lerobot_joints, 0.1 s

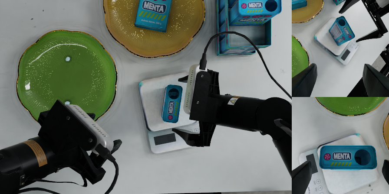R joints 15 89 -51 51 50 -98, 270 -88 135, 9 63 -77, 99 -16 -1, 99. L joints -26 75 -69 -31 63 19, 232 63 258, 16 -58 -80, -65 -67 35, 63. Camera 288 -29 805, 0 2 -100, -4 -100 -2
{"right_j1.pos": 15.1, "right_j2.pos": 88.9, "right_j3.pos": -50.7, "right_j4.pos": 51.0, "right_j5.pos": 49.5, "right_j6.pos": -98.0, "right_grip.pos": 100, "left_j1.pos": -26.0, "left_j2.pos": 75.2, "left_j3.pos": -68.8, "left_j4.pos": -30.9, "left_j5.pos": 63.1, "left_j6.pos": 19.4, "left_grip.pos": 64}

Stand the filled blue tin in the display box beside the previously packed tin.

{"right_j1.pos": 17.7, "right_j2.pos": 91.5, "right_j3.pos": -49.2, "right_j4.pos": 53.7, "right_j5.pos": 44.7, "right_j6.pos": -100.1, "right_grip.pos": 100, "left_j1.pos": -26.0, "left_j2.pos": 75.2, "left_j3.pos": -68.8, "left_j4.pos": -30.9, "left_j5.pos": 63.1, "left_j6.pos": 19.4, "left_grip.pos": 65}
